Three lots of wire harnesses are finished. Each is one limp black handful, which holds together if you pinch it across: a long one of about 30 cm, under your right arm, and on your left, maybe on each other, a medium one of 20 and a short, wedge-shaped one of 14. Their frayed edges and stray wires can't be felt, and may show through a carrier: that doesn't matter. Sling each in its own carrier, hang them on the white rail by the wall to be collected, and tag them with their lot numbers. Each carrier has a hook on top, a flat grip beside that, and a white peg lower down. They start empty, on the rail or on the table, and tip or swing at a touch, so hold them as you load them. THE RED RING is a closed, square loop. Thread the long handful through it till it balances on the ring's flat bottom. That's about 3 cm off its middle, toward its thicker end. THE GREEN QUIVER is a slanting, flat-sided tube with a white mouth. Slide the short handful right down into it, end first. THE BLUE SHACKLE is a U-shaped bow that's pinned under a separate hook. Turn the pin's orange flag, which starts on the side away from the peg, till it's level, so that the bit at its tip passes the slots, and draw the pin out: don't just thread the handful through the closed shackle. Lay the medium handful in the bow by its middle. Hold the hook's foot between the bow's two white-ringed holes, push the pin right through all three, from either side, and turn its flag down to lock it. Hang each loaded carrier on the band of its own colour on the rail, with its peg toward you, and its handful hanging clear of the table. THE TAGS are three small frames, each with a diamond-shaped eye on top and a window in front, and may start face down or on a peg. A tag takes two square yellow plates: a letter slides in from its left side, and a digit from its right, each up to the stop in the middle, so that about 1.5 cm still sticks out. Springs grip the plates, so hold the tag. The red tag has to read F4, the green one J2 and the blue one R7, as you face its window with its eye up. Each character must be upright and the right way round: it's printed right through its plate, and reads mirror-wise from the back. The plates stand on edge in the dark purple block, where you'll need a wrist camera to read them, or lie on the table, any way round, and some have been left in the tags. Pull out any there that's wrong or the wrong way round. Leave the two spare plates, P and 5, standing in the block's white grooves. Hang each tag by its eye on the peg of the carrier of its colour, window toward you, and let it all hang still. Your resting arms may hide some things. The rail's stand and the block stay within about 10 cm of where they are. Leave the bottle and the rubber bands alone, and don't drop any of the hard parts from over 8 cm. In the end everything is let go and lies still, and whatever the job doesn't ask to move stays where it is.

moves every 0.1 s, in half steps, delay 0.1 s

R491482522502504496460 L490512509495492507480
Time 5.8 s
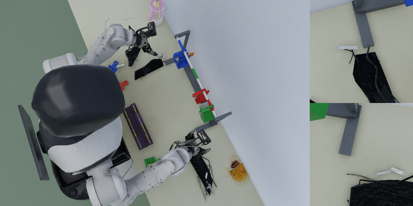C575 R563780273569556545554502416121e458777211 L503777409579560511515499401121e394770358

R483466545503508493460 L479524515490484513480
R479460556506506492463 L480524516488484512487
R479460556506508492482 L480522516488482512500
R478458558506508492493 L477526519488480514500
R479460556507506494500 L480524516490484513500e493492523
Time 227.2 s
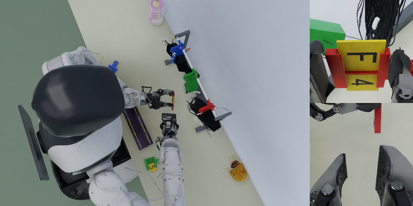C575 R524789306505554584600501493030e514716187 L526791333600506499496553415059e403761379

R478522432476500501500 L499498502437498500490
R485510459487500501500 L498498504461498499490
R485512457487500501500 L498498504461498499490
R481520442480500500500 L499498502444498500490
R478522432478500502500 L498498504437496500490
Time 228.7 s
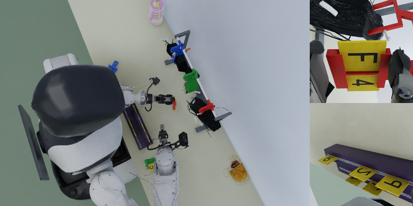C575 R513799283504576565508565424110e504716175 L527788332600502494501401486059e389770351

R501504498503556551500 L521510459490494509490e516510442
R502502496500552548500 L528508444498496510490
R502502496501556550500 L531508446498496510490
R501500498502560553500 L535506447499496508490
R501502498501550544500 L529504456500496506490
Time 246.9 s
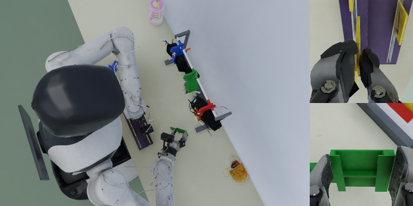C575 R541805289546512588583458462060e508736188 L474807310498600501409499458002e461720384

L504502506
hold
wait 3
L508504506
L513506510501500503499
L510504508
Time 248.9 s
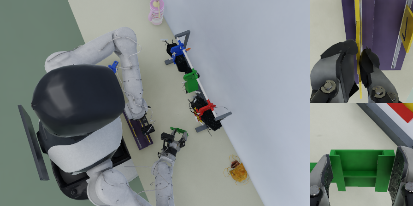C575 R541805289546512588583458462060e508736188 L476812311498600502409499458002e463716381

L502502501
hold
hold
hold
L500500500500500500514
L500500500500500500513
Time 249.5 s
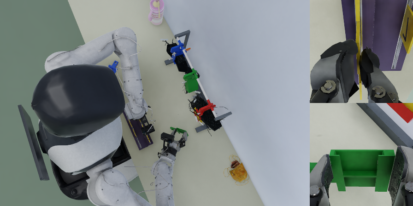C575 R541805289546512588583458462060e508736188 L476812311498600502409499458003e463716381

L500500500500500500510
hold
hold
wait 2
L500476496498500499500
L500452494496500498500
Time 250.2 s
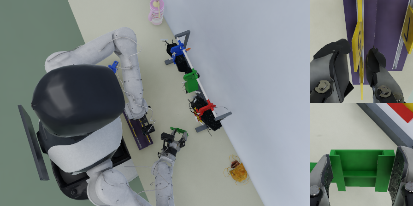C575 R541805289546512588583458462060e508736188 L476811311498600502409499458014e463716382

L513458473488502493520
L521480461480502490520
L515492463482500492512
L508496471487500495500
L507498473489500495500
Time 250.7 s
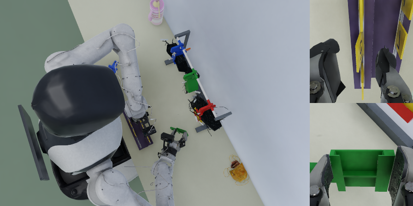C575 R541805289546512588583458462060e508736188 L479805304504599490409499458033e462714384

L507498477489500495500
L507500483491500496500
L504500484494500498500
L504500484494502498500
L506498485493502497500
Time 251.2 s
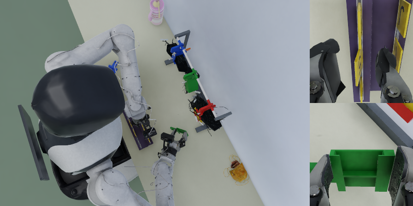C575 R541805289546512588583458462060e508736188 L481805299507598483409499458034e461716384

L505500487493500497500
L504500491
L500500496
hold
hold
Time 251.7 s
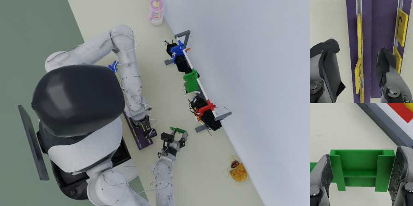C575 R541805289546512588583458462060e508736188 L482805297509597479409499459034e461717384

hold
L502514496500500500481
L502530496500498500481
L498532499499498502488
L497528501
L500524500
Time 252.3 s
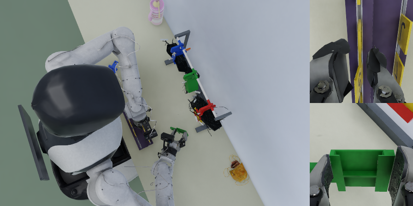C575 R541805289546512588583458462060e508736188 L483809297509597479409499458016e461720383

L498522499
L498512499
L497504501
L498502499500502500485
L498502499500502500485
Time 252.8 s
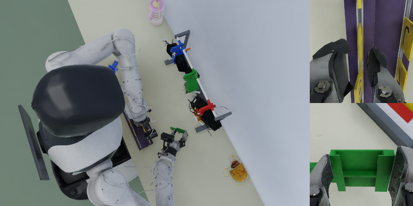C575 R541805289546512588583458462060e508736188 L483813297509597479409499458011e461721383

L500500500500500500494
L499500502
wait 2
L500490500
L500478500
L500470500
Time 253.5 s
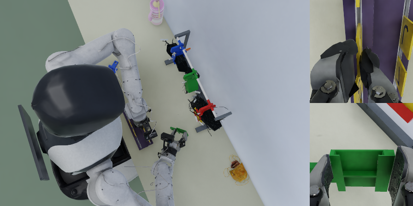C575 R541805289546512588583458462060e508736188 L482812297508597479409498458002e461721383

L502470501
L502482501
L503492499
hold
Le497508501
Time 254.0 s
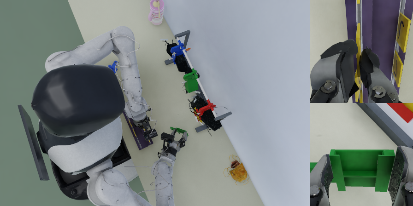C575 R541805289546512588583458462060e508736188 L482808297508597478409499458002e461719384

L527476503498492499499
L552456505496484500499e500484506
L574460505494478500499
L578472505494474500499
L563484505494478500499
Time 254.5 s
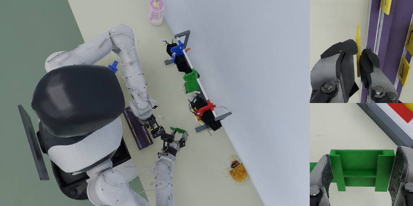C575 R541805289546512588583458462060e508736188 L493801297510597476415496447002e461717384

L560484501494480500499
L566482502493476501499
L558484501494478500499
L556486500494478500499e502520490
L564484498493474501499e504522484
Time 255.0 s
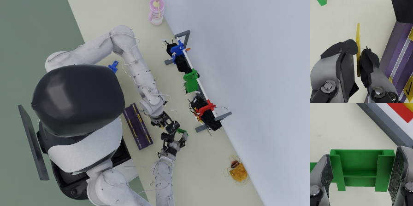C575 R541805289546512588583458462060e508736188 L508797298515595473427493432002e462718383

L553486498496480500499
L551486497493480501499
L558486496490474502499
L549488501494480500499
L540490497496484500499
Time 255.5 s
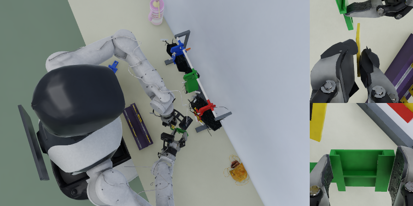C575 R541805289546512588583458462060e508736188 L522793297520594471442488419002e463721379

L540492497495482502499
L538490496496482500499
L531492498496486500499
L517496496497494501499
L512506498
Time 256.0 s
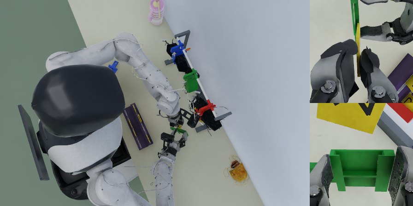C575 R541805289546512588583458462060e508736188 L531791296523593471453484413002e465722376

L509512495500496500499e499518491
L506514496e498520490
L504514495
L506512496497498501499
L509512495
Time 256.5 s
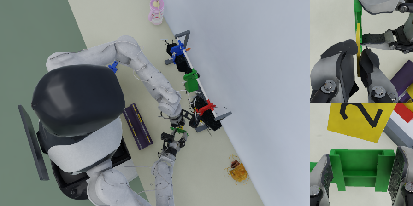C575 R541805289546512588583458462060e508736188 L533794295524593471455484412002e466725374

L506510496
L503504497
hold
hold
hold
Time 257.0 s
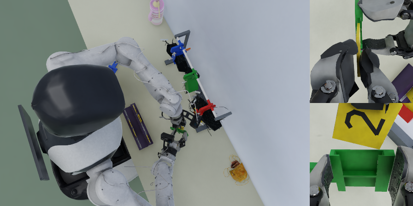C575 R541805289546512588583458462060e508736188 L534795295524592470456483412002e466726373

L498504499502502496499
L496504498503504493499
L494506498
L498506499
L502506501
L503506499
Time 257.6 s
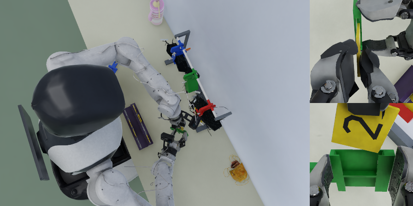C575 R541805289546512588583458462060e508736188 L534796294526592471454486413002e466726373

L501506498
L501506498
L503508499
L503512497
L504508495499498497499
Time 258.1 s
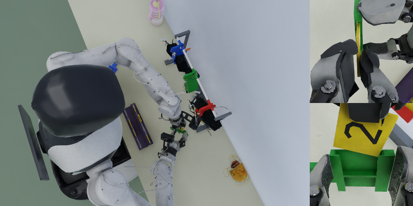C575 R541805289546512588583458462060e508736188 L535798294527592471454486413002e465727372

L506504496496498494499
L501504498494498489499
L497504501493498486499
L495504502494498484499
L495504502494498484499
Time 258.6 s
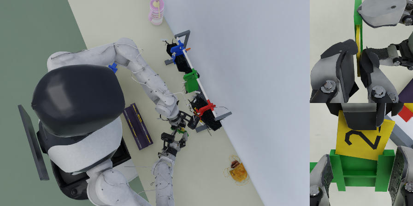C575 R541805289546512588583458462060e508736188 L535799294535588468454486412002e463730374

L496508500493498486499
L496510500493498486499
L496510500491498485499
L496510500491498485499
L496506500497498492499
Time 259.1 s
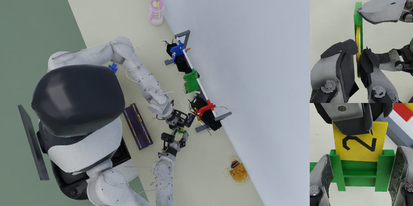C575 R541805289546512588583458462060e508736188 L535801294547580462453486413002e457735379

L496502500
hold
hold
hold
L501510498498500499499
L503518497499500497499
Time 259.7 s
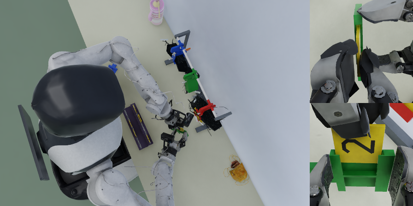C575 R541805289546512588583458462060e508736188 L534802294549578462454486412002e455736380

L503518497
L502514496
L503514497
L503514497
L503514497
